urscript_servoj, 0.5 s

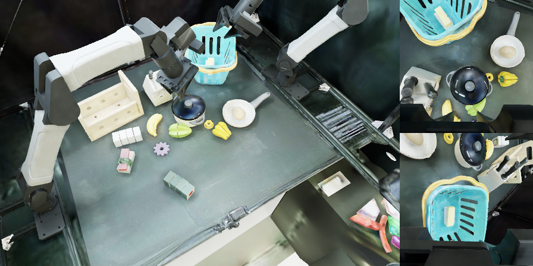R joints -56 59 56 -56 -20 -108, 201 -283 188, 17 56 -81, 43 70 57, 48. L joints 10 127 126 -66 -4 -11, 56 -15 149, 11 -38 -92, -95 -31 1, 43. Camera -477 229 781, 48 -30 -82, -53 -85 0
servoj([-0.9766, 1.0277, 0.9694, -0.9824, -0.3415, -1.8769]) # right
rq_move(89) # right
servoj([0.1708, 2.2158, 2.2016, -1.1580, -0.0729, -0.1882]) # left
rq_move(108) # left

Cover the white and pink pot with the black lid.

servoj([0.1689, 2.1922, 2.2071, -1.1739, -0.0702, -0.1911]) # left
rq_move(110) # left
